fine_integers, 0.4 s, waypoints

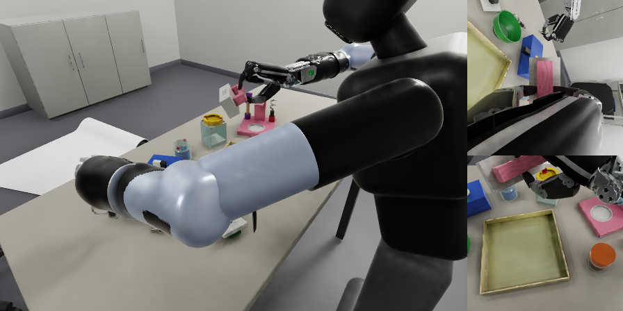R 364 8 219, 30 86 -41, 40 28 87, 21, tips 1 28 142, -8 68 131, -10 40 76, -28 43 76, -45 48 72. L 432 385 61, 9 1 -100, 69 -72 5, 13, tips -21 28 137, -11 59 124, 0 49 79, 16 48 69, 34 54 70. Camera -32 591 496, 49 -67 -56, -81 -59 0
36445,760,21931,8126,24912,16869,2134,97,2804,14188,-797,6782,13141,-1029,4020,7565,-2796,4338,7587,-4532,4773,7224,43185,38494,6067,28891,11664,1288,1280,-2054,2795,13662,-1066,5897,12382,36,4901,7921,1625,4801,6892,3431,5448,6958

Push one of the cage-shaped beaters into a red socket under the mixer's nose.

36047,-4155,21865,6749,24248,18937,0,97,2792,14192,-797,6781,13141,-1030,4018,7571,-2793,4342,7576,-4532,4773,7224,42956,33329,16479,26196,11317,911,0,-2054,2788,13666,-1066,5897,12384,35,4904,7917,1625,4801,6892,3430,5448,6957
